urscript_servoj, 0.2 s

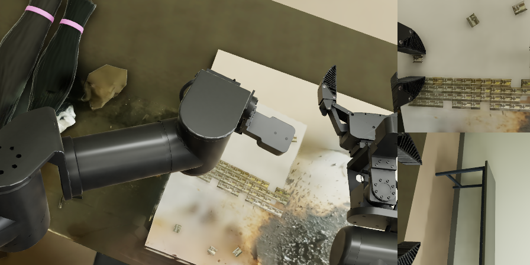R joints -2 -9 4 -90 -10 11 4, 591 -222 156, 95 13 -27, 13 -99 -3, 105. L joints -56 8 -86 -67 -18 48 -76, 412 18 43, -17 3 -99, -96 21 17, 34. Camera 285 9 977, 15 3 -99, 23 -97 0
servoj([-0.0267, -0.1526, 0.0664, -1.5639, -0.1688, 0.1922, 0.0683]) # right
rq_move(0) # right
servoj([-0.9690, 0.1315, -1.5022, -1.1674, -0.3155, 0.8419, -1.3231]) # left
rq_move(173) # left

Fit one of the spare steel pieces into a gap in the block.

servoj([-0.9571, 0.1530, -1.5085, -1.2159, -0.3241, 0.8666, -1.3226]) # left
rq_move(168) # left
